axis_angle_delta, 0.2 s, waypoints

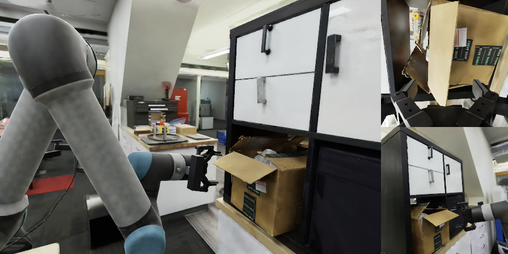R 629 60 252, 98 8 -20, -20 -10 -98, 85. Camera 221 -454 483, 50 85 -14, 86 -50 2

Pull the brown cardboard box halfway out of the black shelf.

position: 0.5 0.2 -0.4; rotation: 0.39 -0.85 -0.35 3.3
